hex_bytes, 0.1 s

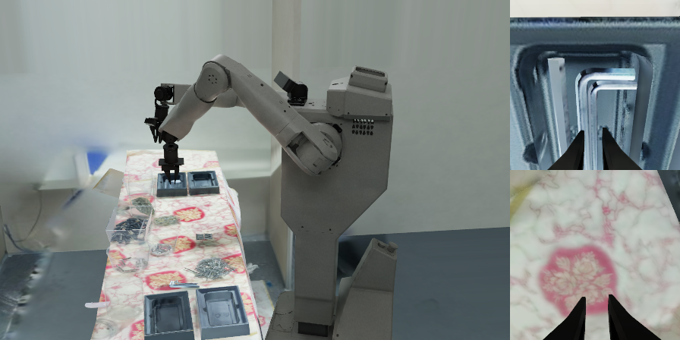R -433 739 2410, -15 97 -16, -93 -9 36, 18. L -339 840 2166, 0 100 5, 99 -1 13, 15. Base. Head 22 56. Camera 866, 0 34 94, 100 0 0

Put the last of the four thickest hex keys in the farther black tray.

800800800800800800CD28067FB810800800800C46800800800800800
